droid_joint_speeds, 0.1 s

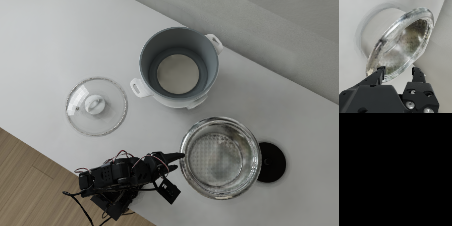R joints 40 -90 56 71 29, 118 -93 150, 59 -54 -60, 74 6 67, 36. Camera 65 -112 891, 19 15 -97, 61 -79 0

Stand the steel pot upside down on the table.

[-0.01, -0.01, -0.03, -0.03, 0.66, 0.69]
